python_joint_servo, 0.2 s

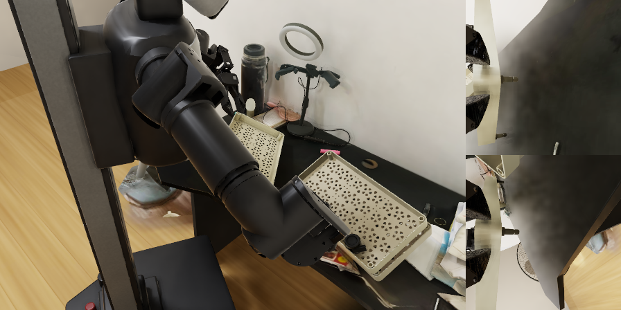R joints -48 -66 94 -101 124 9 -42, 276 -83 106, -10 92 -37, -93 4 35, 35. L joints 137 97 98 -85 -122 11 61, 316 324 113, 3 -82 -57, 91 26 -32, 35. Camera -92 -861 886, 25 75 -61, 95 -32 0
right.servo_j([-0.839, -1.147, 1.635, -1.769, 2.166, 0.153, -0.736])
right.gripper.move(0.035)
left.servo_j([2.392, 1.699, 1.707, -1.490, -2.131, 0.194, 1.073])
left.gripper.move(0.035)

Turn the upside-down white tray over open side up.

right.servo_j([-0.842, -1.151, 1.640, -1.805, 2.252, 0.162, -0.656])
right.gripper.move(0.033)
left.servo_j([2.414, 1.719, 1.695, -1.478, -2.187, 0.283, 1.021])
left.gripper.move(0.032)
